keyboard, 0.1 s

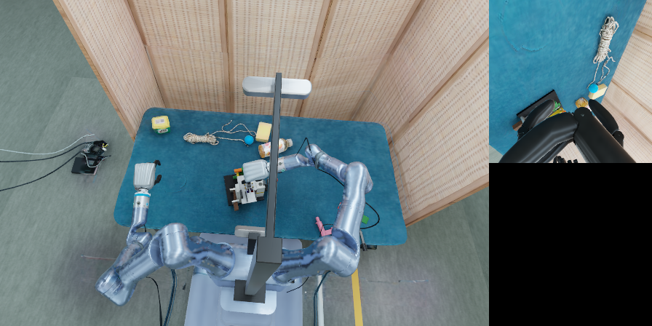R 56 1117 511, 6 96 -26, -98 1 -19, 24, tips -30 99 109, -51 118 133, -53 87 95, -55 85 65, -70 83 53. L -346 1078 538, 51 70 50, -1 -57 82, 40, tips 23 97 120, 45 125 140, 38 76 82, 48 74 63, 62 70 51. Camera 1297, 2 88 47, 100 -2 0

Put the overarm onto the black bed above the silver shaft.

R> d2 f1 z6 L> z4
